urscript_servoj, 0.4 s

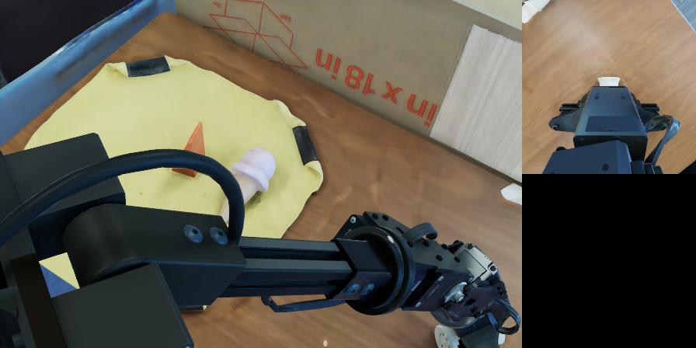R joints -27 7 33 -8 23 16, 295 -167 22, 34 -25 -91, -59 -80 0, 25. Camera 13 -152 549, 47 35 -81, 59 -81 0
servoj([-0.4743, 0.1228, 0.5791, -0.1317, 0.4084, 0.2714])
rq_move(142)

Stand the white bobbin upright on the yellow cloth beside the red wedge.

servoj([-0.4497, 0.0502, 0.5477, -0.1440, 0.5344, 0.2605])
rq_move(255)
